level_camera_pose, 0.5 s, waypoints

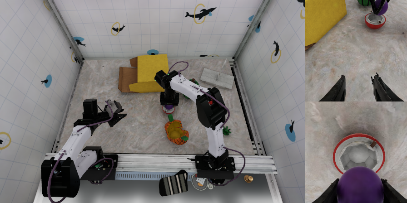R 69 868 474, 1 100 -4, 100 -2 -10, 47. L -186 815 402, 74 50 45, 52 -1 -85, 32. Camera 946, -3 87 50, 100 3 0
R517717368501600496600498490047 L453704351574550545552499415032

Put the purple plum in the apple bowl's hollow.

R517721371499600499600501491044
